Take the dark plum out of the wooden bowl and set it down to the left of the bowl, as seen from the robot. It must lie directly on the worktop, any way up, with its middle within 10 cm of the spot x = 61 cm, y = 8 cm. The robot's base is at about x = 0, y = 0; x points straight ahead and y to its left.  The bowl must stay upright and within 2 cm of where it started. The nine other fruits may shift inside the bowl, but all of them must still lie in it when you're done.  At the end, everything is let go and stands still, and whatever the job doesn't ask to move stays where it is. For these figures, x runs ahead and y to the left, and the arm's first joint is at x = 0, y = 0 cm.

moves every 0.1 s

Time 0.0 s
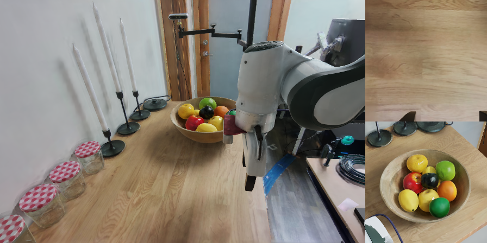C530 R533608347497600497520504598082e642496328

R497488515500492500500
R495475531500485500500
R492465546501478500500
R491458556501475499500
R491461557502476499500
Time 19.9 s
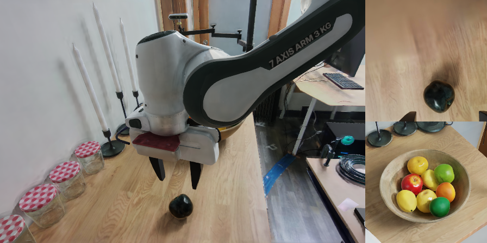C530 R487598337500600499408501539082e603505336

done
